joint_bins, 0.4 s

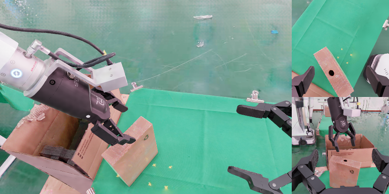R joints 61 -35 -17 75 -42 -84 10, 372 -39 479, 18 98 -9, 98 -17 6, 96. L joints -115 42 61 -77 79 95 -59, 440 171 343, 20 -45 -87, -88 -46 4, 96. Camera 226 26 739, 60 24 -76, 22 -97 -13

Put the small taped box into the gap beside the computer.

128 128 128 128 128 128 128 255 116 154 163 128 148 128 92 255
